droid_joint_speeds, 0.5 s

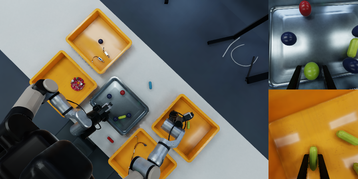R joints -65 -32 32 -30 -41 48 -59, 514 -323 18, 33 -12 -94, -33 -94 0, 17. L joints -46 36 -85 -113 -7 81 -6, 223 59 23, 51 -7 -86, -14 -99 0, 43. Camera 410 -26 1190, 4 4 -100, 70 -72 0

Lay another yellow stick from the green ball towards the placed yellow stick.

[0.22, -0.26, 0.00, -0.75, 0.04, 0.36, 0.24, 0.97, -0.04, 0.08, 0.07, -0.28, 0.08, 0.21, 0.04, 0.21]
